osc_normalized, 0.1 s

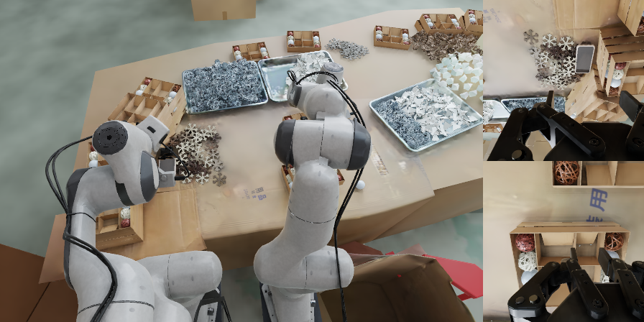R 620 -365 127, 0 2 -100, -20 98 2, 35. L 347 230 387, 45 1 -89, -2 100 0, 88. Camera -158 -11 1125, 54 -2 -84, -7 -100 -2

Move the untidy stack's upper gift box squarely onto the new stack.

[-0.090, 0.002, 0.000, 0.000, 0.000, 0.000, 0.19, 0.000, 0.000, 0.000, 0.000, 0.000, 0.000, -1.00]
